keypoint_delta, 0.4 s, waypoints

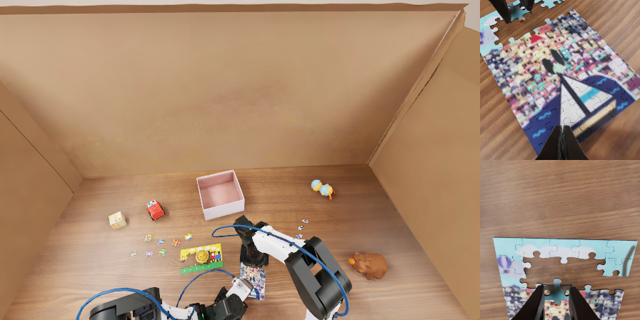R 41 878 302, -2 100 1, 99 2 -12, 18. L -2 893 198, 48 69 54, 74 1 -67, 2. Camera 909, -1 72 70, 100 1 0

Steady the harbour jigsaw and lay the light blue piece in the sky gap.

R500511499512502492503499493 L498502499500504496493504502
